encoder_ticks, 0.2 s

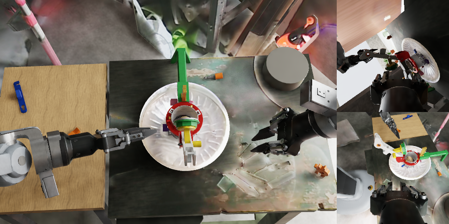R joints 16 33 -62 108 42 -41 -50, 415 -94 162, 3 50 -87, 100 -9 -1, 23. L joints -26 -22 117 -100 56 5 -46, 434 131 143, 37 -91 -20, 42 36 -83, 46. Camera 92 60 959, 43 4 -90, 8 -100 0
2232,2425,1345,3281,2528,1578,1484,23,1748,1802,3377,914,2689,2110,1527,46

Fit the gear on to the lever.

2395,2422,1150,3276,2609,1575,1531,26,1674,1842,3398,891,2743,2052,1591,45
